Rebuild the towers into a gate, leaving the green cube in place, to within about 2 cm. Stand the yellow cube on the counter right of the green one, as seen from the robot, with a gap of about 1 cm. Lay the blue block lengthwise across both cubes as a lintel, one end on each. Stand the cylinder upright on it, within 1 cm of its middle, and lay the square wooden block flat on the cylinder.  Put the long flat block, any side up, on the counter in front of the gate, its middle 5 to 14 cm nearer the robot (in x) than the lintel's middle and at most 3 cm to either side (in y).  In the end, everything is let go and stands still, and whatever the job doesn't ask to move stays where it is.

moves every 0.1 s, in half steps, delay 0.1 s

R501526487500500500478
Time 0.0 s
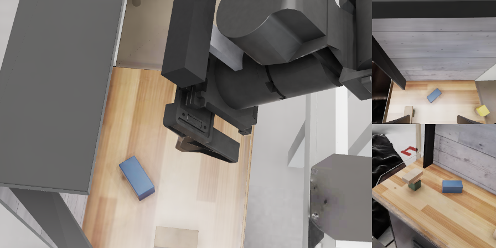C567 R498640315426567509514501599073

R500554472500498500478
R508586463500500496489
R519592472498502487508
R519596476498506487500
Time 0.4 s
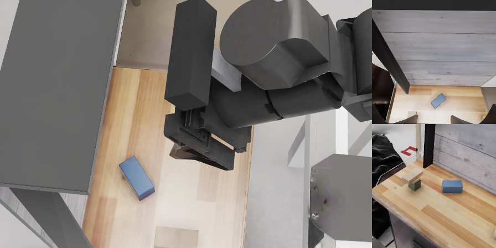C567 R496644310423563507510501599052

R516592474500506493500
R520604467501504491500
R522590478500506488500
R521590480499506490500
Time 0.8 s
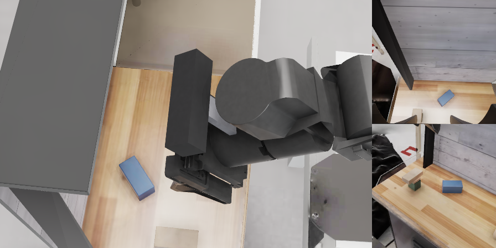C567 R496655305423563506509502600051

R516592477500506493500
R523608470500506488500
R527600479501506487500
R525594485502508485500
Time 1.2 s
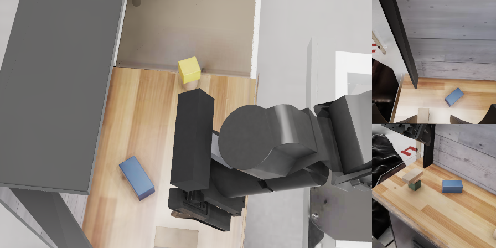C567 R496664299421561505508503600051

R522584490503508488500
R522582490503506488500
R525578494501506487500
R525572497501506487500
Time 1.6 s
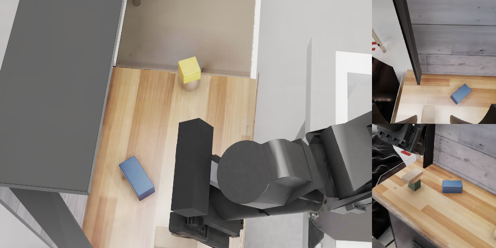C567 R496672296421561505508503600051

R524564498503506488500
R523560500503504488500
R523558500503504488500
R525558501503504488500
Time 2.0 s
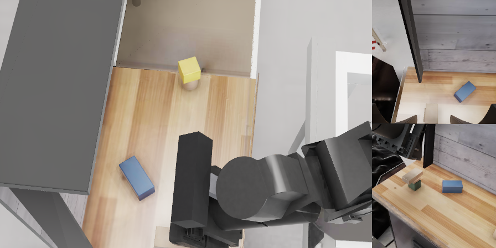C567 R496675294421561505508503600051

R526560499503504488500
R527556502503504488500
R525550506503504488500
R525544508503504488500
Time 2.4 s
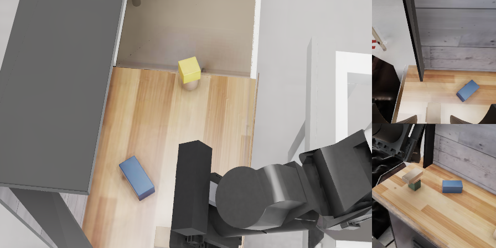C567 R496678293421561505508503600051

R524542507503504488500
R525542508503504488500
R525542508503504488500
R519534507502504489500
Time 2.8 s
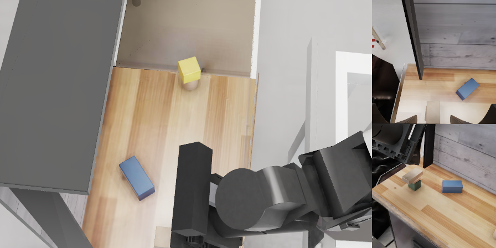C567 R497680293422563506509502600051

R511520505501502494500
R506508501
R504504500
hold
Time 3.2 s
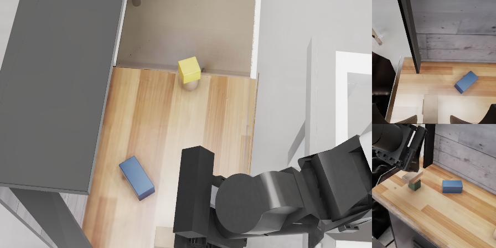C567 R499683294424565507510501599051

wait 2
R494516499
R489530498
R488538497
R491536499
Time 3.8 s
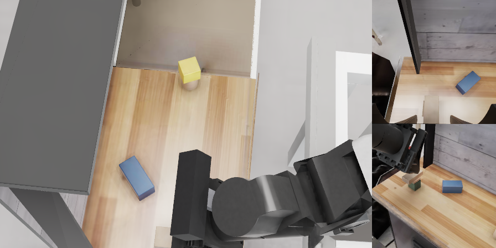C567 R498686293424565507510501599051

R492522498
R491514499
R489512498
R489514498
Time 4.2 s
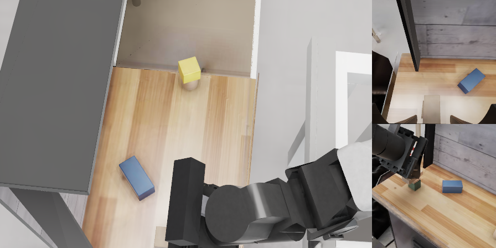C567 R497690293425566507510501599051

R489516498
R489516498
R489514498
R494508499
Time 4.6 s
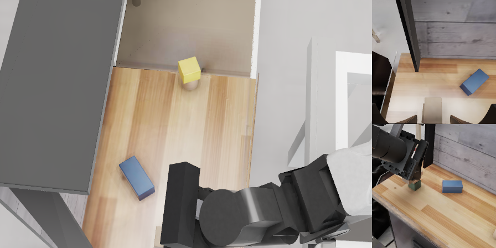C567 R495693293425566507510501599051

R496502500
R496498500
R496498500
R496498500
R496498500
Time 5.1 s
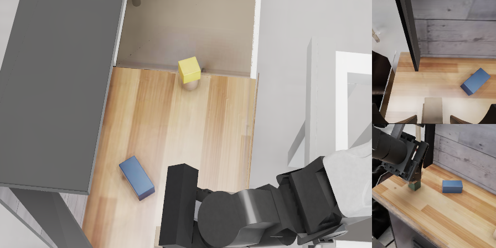C567 R495694293425566507510501599051

hold
hold
hold
hold
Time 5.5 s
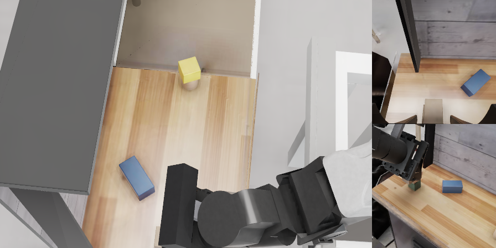C567 R495694293425566507510501599051

R498500499499500502464
R498500499499500502464
R501500498500500500478
R503502499501500498491
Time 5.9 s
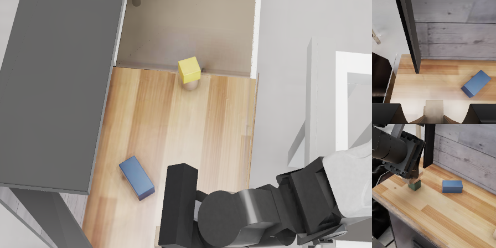C567 R494693293424565507510501599025

R502502501500500500491
R502502501500500500491
R496476500498500508490
R489448495495500516490
R518444497497500512490
R546444497498500508490
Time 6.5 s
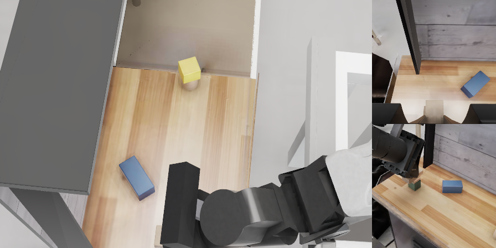C567 R495691293423563507510502599025

R564480499499500502490
R558504500500502500490
R541514502
R530516504
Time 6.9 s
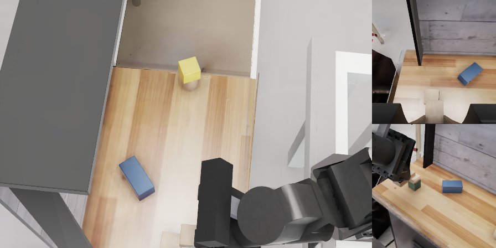C567 R504690292423564505509502600025

R520514502499504502490
R513512501
R508508498
R507506500498502503490
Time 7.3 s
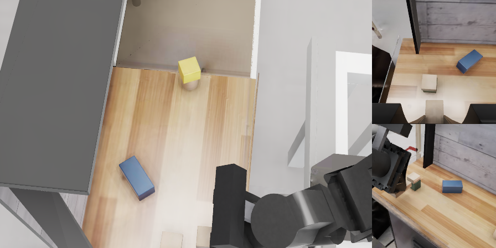C567 R509694293425566506509501600025

R507508500
R504506500499502502490
R503506499
R505508499
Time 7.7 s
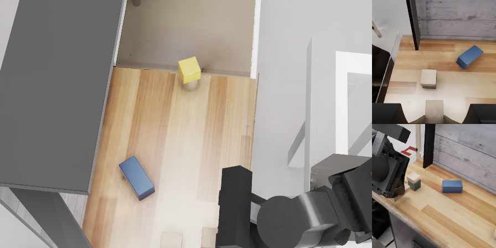C567 R511696293425566506509501600025

R504506500500502500490
hold
hold
R496496500
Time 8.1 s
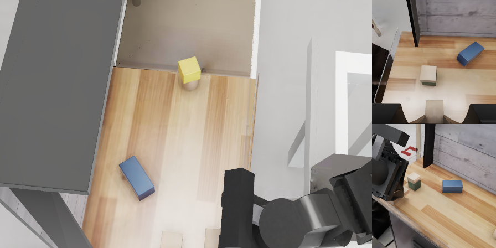C567 R512698293425566506509501600025

R496496500
R497496498
R497496498
R496496500
R496496500
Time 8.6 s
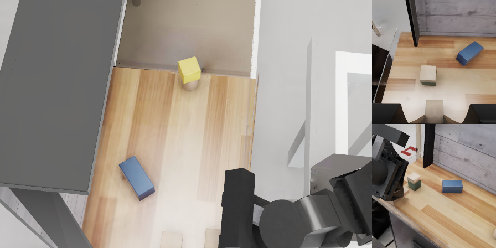C567 R512698293425566507510501599025

R496496500
R496496500
R496496500
R497496498
R497496498
R492508498
R489518495
R490526497
R497528498
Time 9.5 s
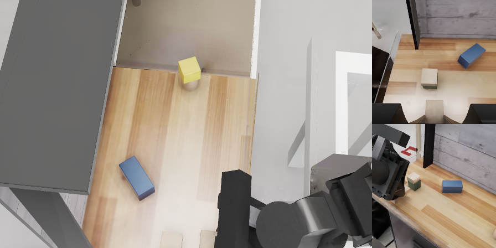C567 R510699292424565506510502599025

R500522500
R500520500
R502520501
R502524501
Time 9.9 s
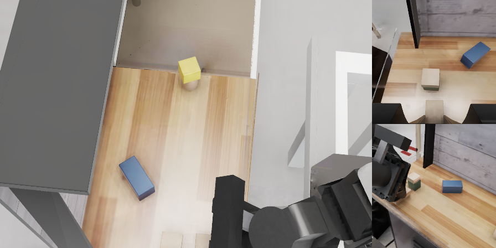C567 R508702292424565506510502599025

R504524500
R506518501
R508512502
R508508502
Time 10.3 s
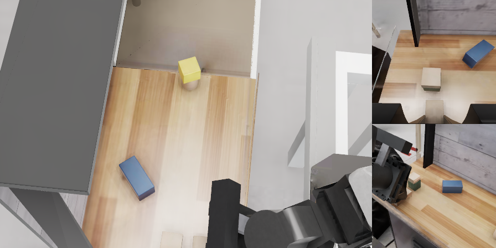C567 R507704291424565507510502599025

R508508502
R508508502
R508508502
R508506502
R508506502
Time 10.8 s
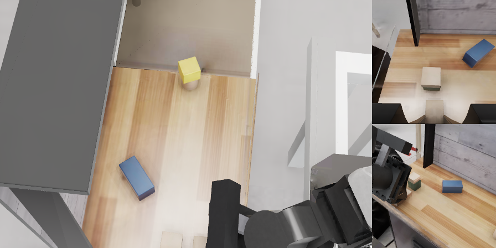C567 R508705291424565507510502599025

R506504501
R506504501
R504504500
R504504500
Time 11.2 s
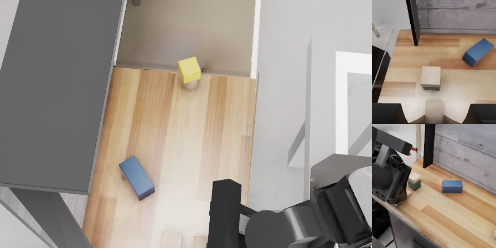C567 R508705292424565507510502599025

R504502500
R504502500
R504502500
R504502500
R504502500
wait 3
R502502501501500498519
R502502501501500498519
R501502498499500497514
R490494494
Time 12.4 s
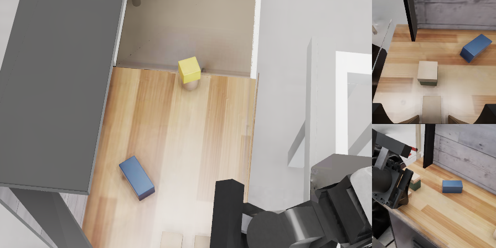C567 R510706292426567508511500599044

R490494494
R490494494
R471454490494498517500
R454414486489498533500
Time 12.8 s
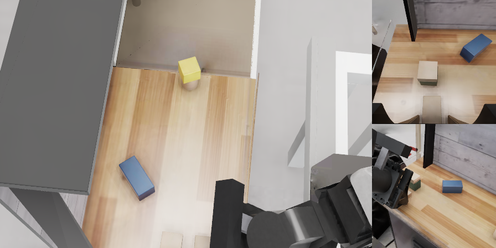C567 R510706292426567508511500599044

R443396494492502525500
R443400505498504508500
R439408512502506497507
R428398515501508498507
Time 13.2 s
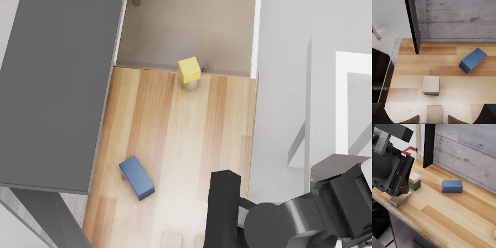C567 R506696292425566508512502599045

R438418509499504506505
R455442505497502512500
R476468504499500509500
R484478504500500507500
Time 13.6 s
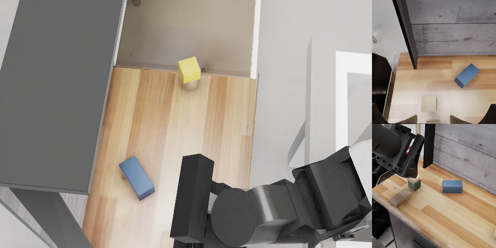C567 R500688293427568510515501599051

R482476503500500507500
R482476503499500509500
R482476503499500509500
R485480502500500507500
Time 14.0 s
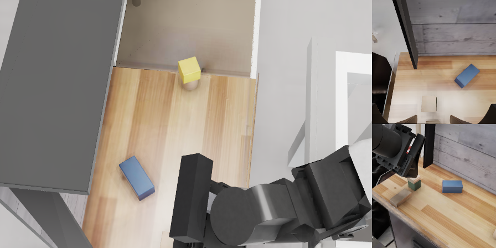C567 R499687294427568510515501599051

R488482500499500506500
R491488499
R496494500
hold
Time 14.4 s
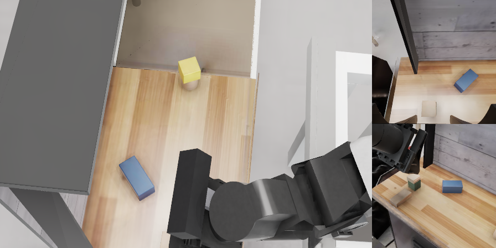C567 R498685294425566510515502599051

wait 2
R493520496
R487534494
R490552494
R503564495502500489500
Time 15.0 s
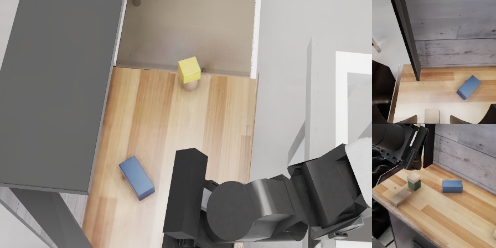C567 R494685293422562509515504599051

R509554496502500489500
R513550498502500489500
R514550497502498489500
R515552498502498489500
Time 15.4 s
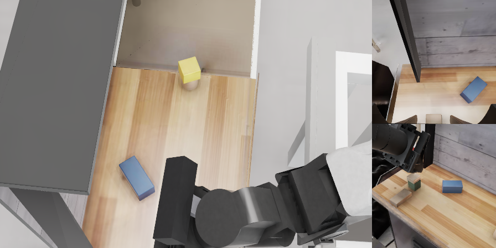C567 R492688292422562509515504599051

R517554499503498488500
R519554500503500488500
R521556501503500488500
R522548499503500488500
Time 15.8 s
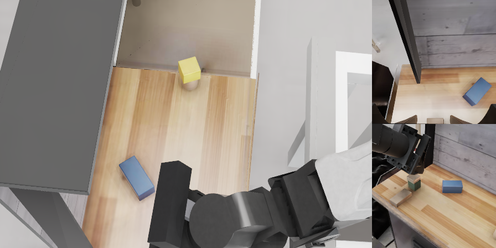C567 R490691292421561509515504599051

R526544499503500488500
R526540499503498488500
R526538499503498488500
R526538499503498488500
R526538499503500488500
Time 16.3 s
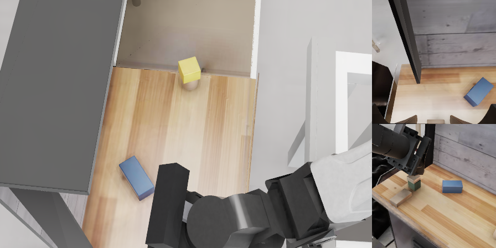C567 R490692292422562509515504599051

R525534501502500489500
R520524502502500492500
R513514501
R505506499
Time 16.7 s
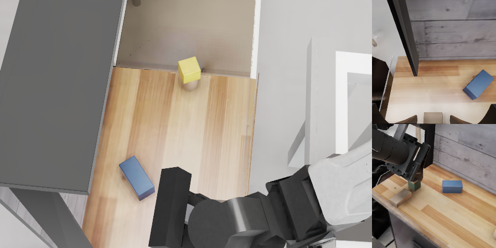C567 R492696292425565510515502599051

R503504499
hold
hold
hold
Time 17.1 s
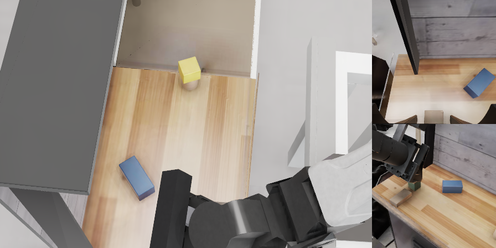C567 R493697292425565510514502599051

hold
R501500503500500500464
R501500503500500500464
R501500503500500500479
R499498502500500500490
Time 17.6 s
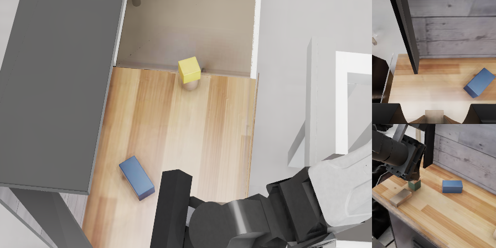C567 R493697292425565510514502599025

R500498500500500500491
R500498500500500500491
R491472499498500508490
R485446498496500519490
R494442525496500514490
R508448552498500511490
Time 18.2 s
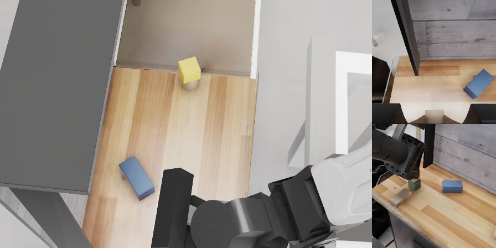C567 R492694292423563509514503599025

R516464563501500503490
R525490567
R526502565501494498490
R524506561501492498490
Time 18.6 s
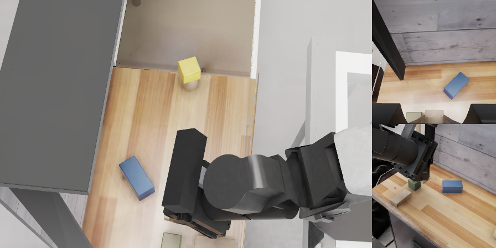C567 R496691304423563513519503598025

R517514550501490498490
R508520537501490503490
R508526533500490500490
R512536526500490496490
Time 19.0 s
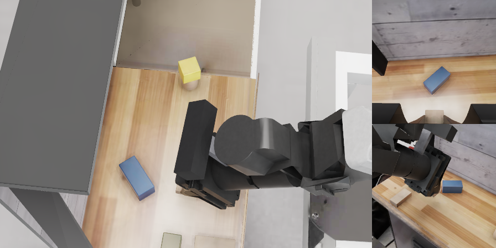C567 R499694313424563514519502598025

R510526515500492496490
R503520507500492500490
R498518503499494502490
R501520505
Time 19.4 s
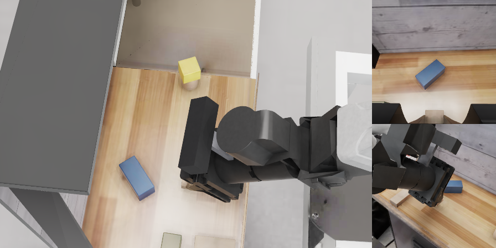C567 R500699316425565512518502598025

R503520507
R501516505
R499516506
R501516505501496498490
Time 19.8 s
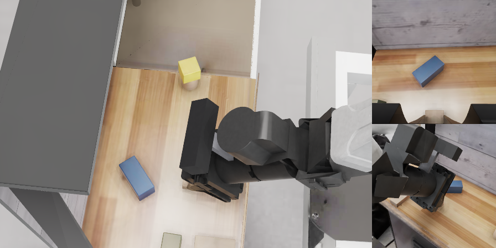C567 R501702317425565512517502598025

R501514505
R500506504
R496502502
R496500502
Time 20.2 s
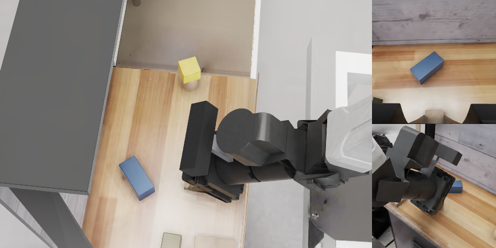C567 R501705318426566512517501599025

hold
hold
hold
hold
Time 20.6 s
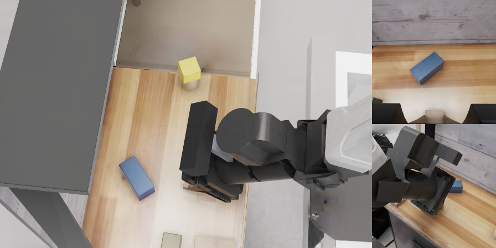C567 R501705318425566512516501599025

hold
hold
hold
hold
